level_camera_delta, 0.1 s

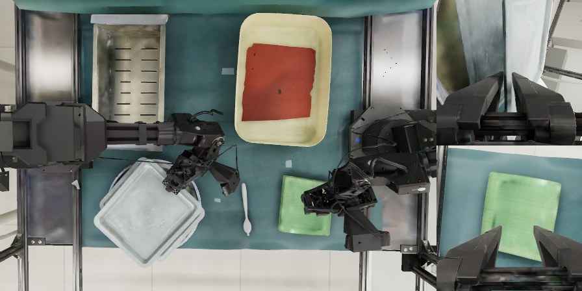R 260 702 -181, 3 81 -58, -100 -3 -8, 37. L -132 746 -129, -55 48 -68, -32 -88 -36, 7. Camera 859, -1 100 -2, 100 1 0

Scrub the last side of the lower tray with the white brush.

R500500500500500500501 L499509500500500500493
